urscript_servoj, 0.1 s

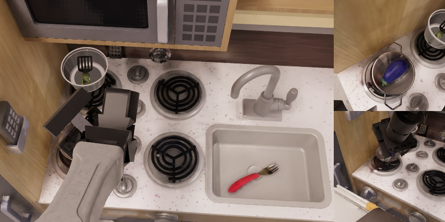R joints -5 90 55 -31 -30 -55, 332 23 84, 40 47 -79, 82 -57 7, 49. Camera 18 -122 870, 47 2 -88, 4 -100 0
servoj([-0.0936, 1.5668, 0.9588, -0.5465, -0.5247, -0.9659])
rq_move(86)

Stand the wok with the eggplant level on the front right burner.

servoj([-0.0927, 1.5896, 0.9602, -0.5240, -0.5303, -0.9610])
rq_move(85)
